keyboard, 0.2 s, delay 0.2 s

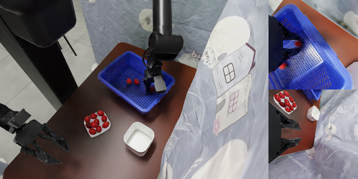R -255 619 146, 68 63 -37, -38 -12 -92, 40. L 100 772 535, 5 100 6, -98 6 -20, 30. Camera 803, 0 82 57, 100 0 0

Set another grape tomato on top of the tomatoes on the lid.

R> x1 L> a9 r35 s3 x8
